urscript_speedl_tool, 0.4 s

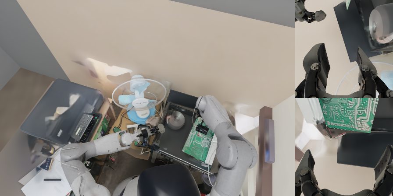R 398 1037 415, 29 96 6, -83 22 51, 110. L 115 1081 361, 93 17 33, -23 96 15, 49. Camera 1293, 1 88 48, 100 -2 0

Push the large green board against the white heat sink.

halt
